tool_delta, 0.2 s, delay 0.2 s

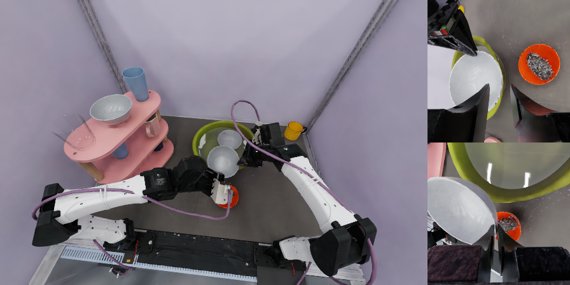R 125 616 381, -45 75 48, 87 49 5, 4. L 35 592 291, 81 53 27, -16 63 -76, 29. Camera 827, 2 79 62, 100 -2 0

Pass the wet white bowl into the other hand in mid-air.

R500502501499500501496 L484505525502501501501
